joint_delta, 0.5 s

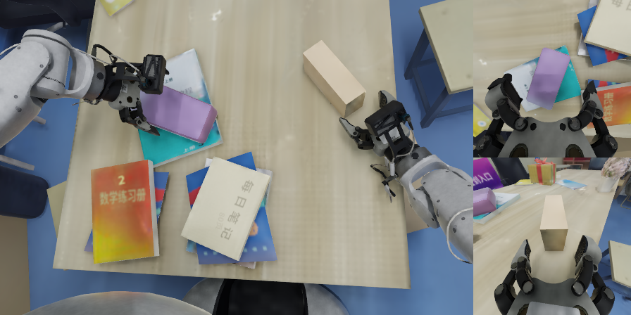R joints -37 -42 -10 -59 -24 -11 -46, 510 -237 70, 78 61 -14, 62 -79 0, 92. L joints 24 -45 -20 -77 45 -57 -32, 475 174 159, 7 -51 -85, -100 -1 -8, 121. Camera 190 -177 869, 23 23 -94, 10 -97 -22

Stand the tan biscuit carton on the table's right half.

R509400509618512469514460
